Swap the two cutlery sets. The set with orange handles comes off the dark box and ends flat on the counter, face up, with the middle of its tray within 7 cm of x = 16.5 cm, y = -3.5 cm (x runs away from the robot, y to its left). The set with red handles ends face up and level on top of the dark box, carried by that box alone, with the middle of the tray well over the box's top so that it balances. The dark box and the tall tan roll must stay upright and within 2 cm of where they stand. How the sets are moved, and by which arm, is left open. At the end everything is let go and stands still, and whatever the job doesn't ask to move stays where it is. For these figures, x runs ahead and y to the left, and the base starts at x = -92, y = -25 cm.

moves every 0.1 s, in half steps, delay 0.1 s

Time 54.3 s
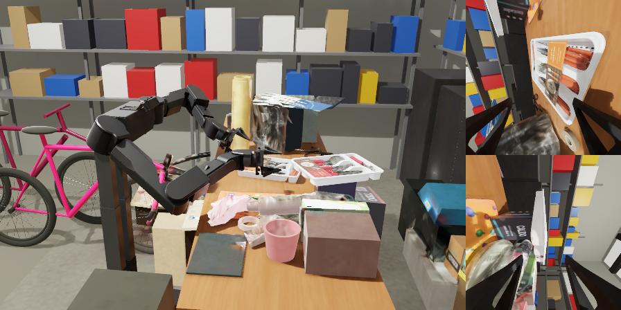C520 R547651649599499487499400501069e448661597 L514669740586545476456589512100e446615818

R475490492 L493502506
R481494491 L497500505
R485496490
R487496489
R487496489
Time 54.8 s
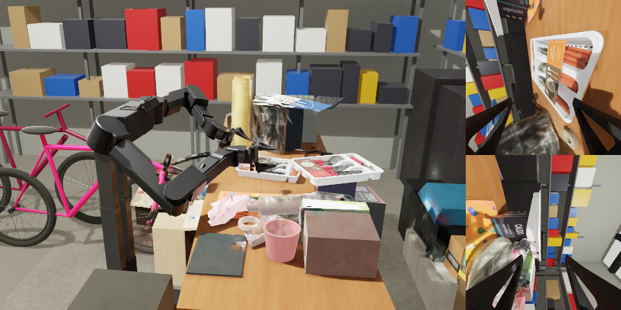C520 R542647650599499487499400501069e447661594 L513669741586545477456589512100e446615818

R487494489
R488494487
R493496487
R496498486
R498502486
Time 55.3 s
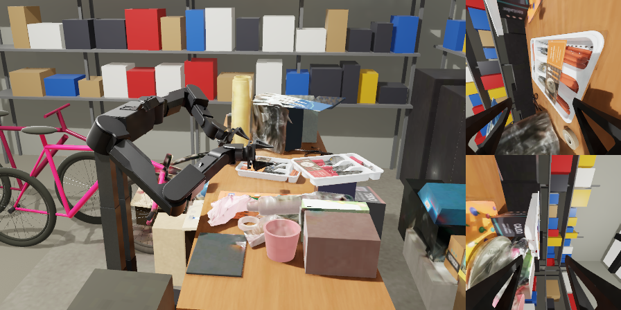C520 R539645650599499487499400500069e447660594 L513669741586545477456589512100e446615818

R500502485
R500502485
R500502485
R501500489
R501500496
